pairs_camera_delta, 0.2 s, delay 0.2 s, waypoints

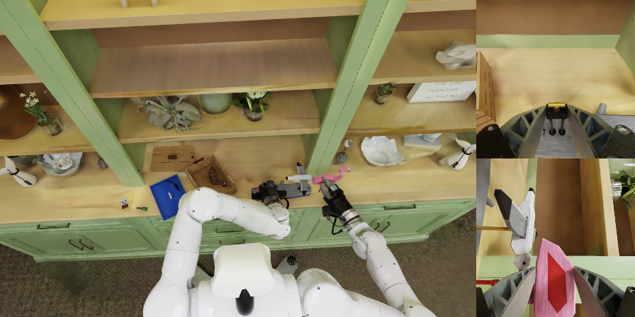R 368 101 1205, -42 -74 53, -3 -57 -82, 44. L 127 121 1284, -7 -39 92, 100 -7 4, 23. Camera 1265, -2 -54 -84

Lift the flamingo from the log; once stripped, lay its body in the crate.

R: position x=+0 y=+0 z=+0 rotation rx=-0.1 ry=+0.0 rz=-0.5 grip=-44 | L: position x=+0 y=+6 z=+9 rotation rx=+0.0 ry=+0.5 rz=+0.7 grip=-23
